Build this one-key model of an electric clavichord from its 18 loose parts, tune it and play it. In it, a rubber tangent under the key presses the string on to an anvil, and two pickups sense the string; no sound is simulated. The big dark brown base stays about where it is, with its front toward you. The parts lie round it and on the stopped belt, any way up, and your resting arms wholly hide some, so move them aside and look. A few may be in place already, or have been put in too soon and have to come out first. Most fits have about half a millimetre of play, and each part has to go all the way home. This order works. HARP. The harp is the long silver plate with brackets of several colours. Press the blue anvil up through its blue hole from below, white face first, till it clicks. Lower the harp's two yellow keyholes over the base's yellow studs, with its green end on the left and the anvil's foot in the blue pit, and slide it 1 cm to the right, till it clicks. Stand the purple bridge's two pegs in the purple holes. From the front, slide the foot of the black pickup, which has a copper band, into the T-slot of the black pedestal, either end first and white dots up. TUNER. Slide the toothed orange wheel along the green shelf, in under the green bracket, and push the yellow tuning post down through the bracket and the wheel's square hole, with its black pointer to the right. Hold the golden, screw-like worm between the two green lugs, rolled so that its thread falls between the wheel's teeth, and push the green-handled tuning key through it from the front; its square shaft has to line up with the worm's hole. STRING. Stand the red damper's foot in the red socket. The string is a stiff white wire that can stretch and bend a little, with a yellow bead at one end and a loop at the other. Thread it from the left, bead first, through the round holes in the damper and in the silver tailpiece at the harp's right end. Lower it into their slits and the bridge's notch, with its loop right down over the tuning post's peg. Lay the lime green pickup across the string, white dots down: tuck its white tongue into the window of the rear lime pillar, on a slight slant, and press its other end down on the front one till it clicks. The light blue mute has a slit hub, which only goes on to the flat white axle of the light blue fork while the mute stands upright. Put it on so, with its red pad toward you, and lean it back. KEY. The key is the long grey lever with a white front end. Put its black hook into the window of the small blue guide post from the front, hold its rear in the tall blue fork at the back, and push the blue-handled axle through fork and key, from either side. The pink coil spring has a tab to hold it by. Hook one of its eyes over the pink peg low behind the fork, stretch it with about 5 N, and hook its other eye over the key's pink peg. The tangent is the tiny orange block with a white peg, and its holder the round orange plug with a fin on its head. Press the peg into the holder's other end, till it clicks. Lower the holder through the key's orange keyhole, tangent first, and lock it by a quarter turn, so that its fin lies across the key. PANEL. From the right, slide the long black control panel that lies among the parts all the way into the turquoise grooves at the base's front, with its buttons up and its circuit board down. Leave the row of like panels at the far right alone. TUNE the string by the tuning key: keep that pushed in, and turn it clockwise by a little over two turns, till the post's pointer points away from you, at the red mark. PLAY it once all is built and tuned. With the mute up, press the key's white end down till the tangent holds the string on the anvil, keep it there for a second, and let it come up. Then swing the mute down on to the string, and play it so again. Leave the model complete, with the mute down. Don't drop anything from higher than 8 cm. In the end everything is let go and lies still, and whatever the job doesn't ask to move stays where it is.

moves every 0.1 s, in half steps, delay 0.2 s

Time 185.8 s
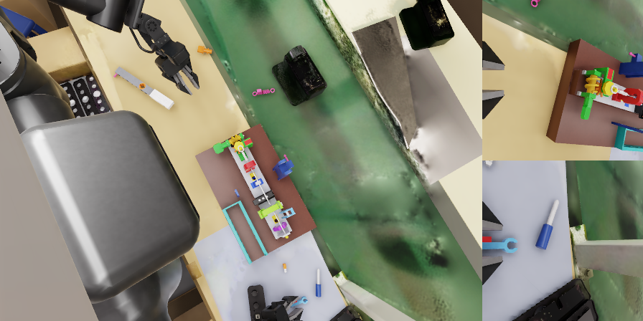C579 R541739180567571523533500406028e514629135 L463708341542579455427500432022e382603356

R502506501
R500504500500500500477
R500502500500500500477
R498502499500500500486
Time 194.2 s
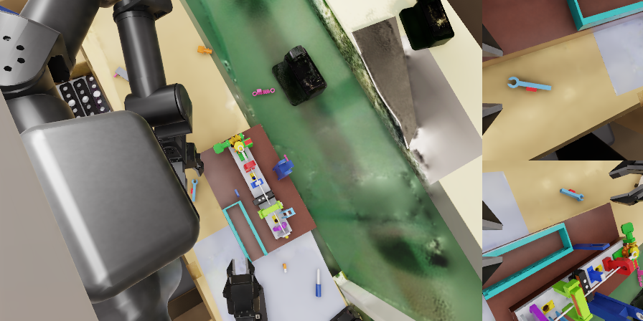C579 R500708213494577563600501509029e510599124 L461720276504595469400502493050e438624360

R597502417493496496500 L497538470505512503500e529540463
R591500429496496496500 L495524478502508501500
R575500461e511496505 L498512490
R566502488496498498500e518504509 L497504496
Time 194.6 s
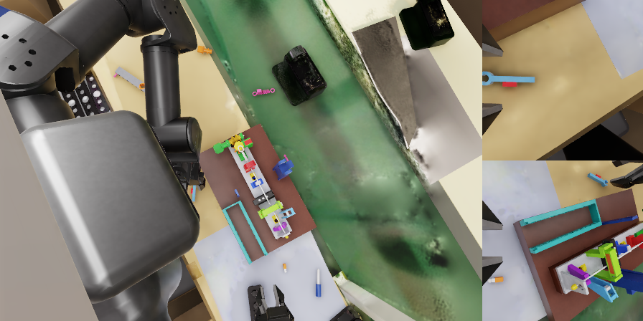C579 R518709196492580560599501513029e505592122 L460730268499596474400500504050e449634350

R536502509
R523502512
R510500507
R505500503
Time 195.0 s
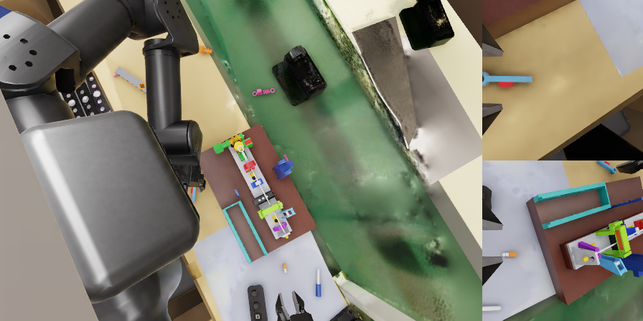C579 R529709194492581558599500514029e507592123 L460731268499597474400500506050e450635349

hold
hold
hold
L499518497500500500484
L499532497500500500484
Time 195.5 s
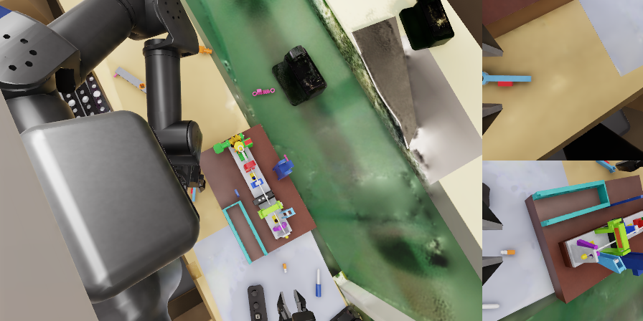C579 R530709194492581558599500514029e508592123 L460731268499597474400500506050e451635349

L496534498501500503489
L498520499
L499514497500500500493
L499516497500500500493
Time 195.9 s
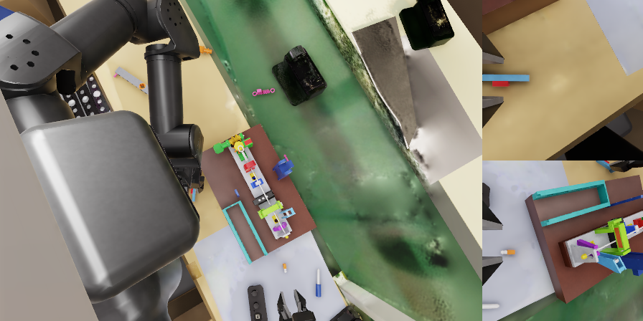C579 R530709194492581558599500514029e508593123 L460736267498597474400500506035e451637348

L499518497500500500495
L501516498
L499516497
L500514500
